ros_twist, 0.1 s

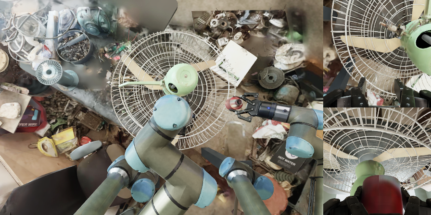R 429 -153 274, 29 77 -57, -94 35 0, 64. L 365 107 400, 2 -27 -96, 99 -12 5, 51. Camera 340 212 1006, 10 -1 -99, -2 -100 1

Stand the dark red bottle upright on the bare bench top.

right_twist: {linear: {x: -0.090, y: 0.259, z: 0.027}, angular: {x: 0.03, y: 0.01, z: 0.27}}
right_gripper: {position: 0.024}
left_twist: {linear: {x: -0.013, y: -0.091, z: 0.004}, angular: {x: 0.06, y: 0.11, z: -0.09}}
left_gripper: {position: 0.052}
